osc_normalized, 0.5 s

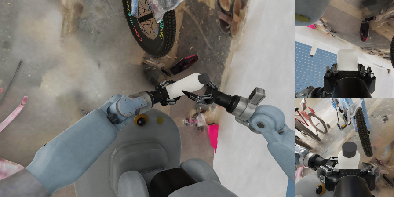R 310 -154 382, 37 67 -64, 53 -72 -45, 103. L 286 -151 326, 24 -93 -28, 91 31 -26, 65. Camera 298 200 836, -10 -37 -92, 4 -93 37

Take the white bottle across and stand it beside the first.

[0.007, 0.007, -0.002, -0.005, -0.004, 0.004, 0.36, -0.001, 0.000, -0.002, 0.000, 0.000, 0.000, 0.53]
